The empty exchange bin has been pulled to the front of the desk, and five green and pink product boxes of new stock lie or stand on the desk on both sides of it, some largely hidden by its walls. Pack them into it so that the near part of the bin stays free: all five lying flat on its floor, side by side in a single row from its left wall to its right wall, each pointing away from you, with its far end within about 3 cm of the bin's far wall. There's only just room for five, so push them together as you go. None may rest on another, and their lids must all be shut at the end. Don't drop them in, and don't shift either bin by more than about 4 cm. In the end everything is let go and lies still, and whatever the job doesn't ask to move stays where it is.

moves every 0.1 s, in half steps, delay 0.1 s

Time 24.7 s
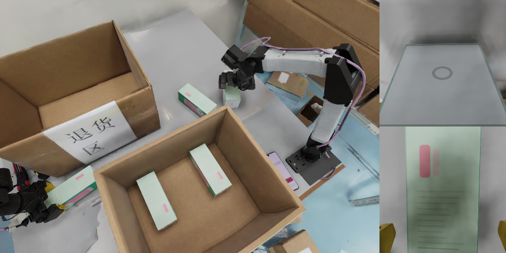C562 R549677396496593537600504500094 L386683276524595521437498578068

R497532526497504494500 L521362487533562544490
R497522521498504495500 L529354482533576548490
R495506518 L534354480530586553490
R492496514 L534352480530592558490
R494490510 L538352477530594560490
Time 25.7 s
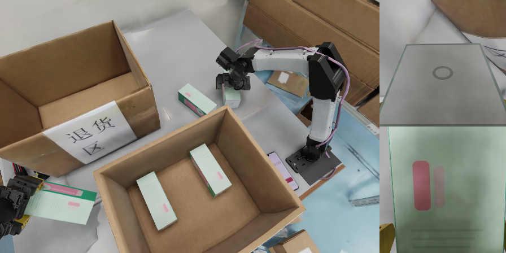C562 R548684400500594534600501497094 L400635270499590543540461583068

R507502499 L563352482538592563490
R505502498 L565354481538590563490
R505502498 L567358482540590564490
L569358483543588563490
L571364483546588562490
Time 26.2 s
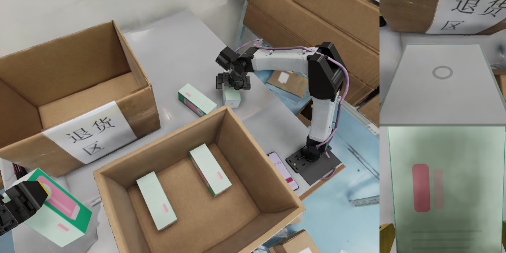C562 R548684401501594534600500497094 L415610267501581559589472536068

L572368485546586562490
L577380493547586560490
L580388501548586558490
L585400504549586557490
L589402504551586556490
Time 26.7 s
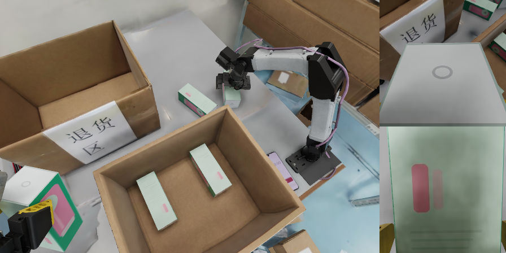C562 R548684401501594534600500497094 L433590263516569570597502476068

L601414504550586553490
L609424506551588551490
L617450508548588550490
L625468510544590548490
L632496509539592545490
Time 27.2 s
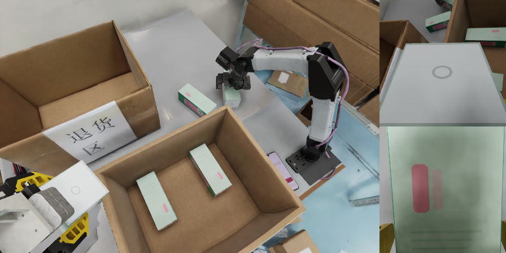C562 R548684401501594534600500497094 L455583262537565566561537430068

L641512510534596542490
L642540508526596540490
L645560512520596538490
L629584515515592538490
L615600516513588539490
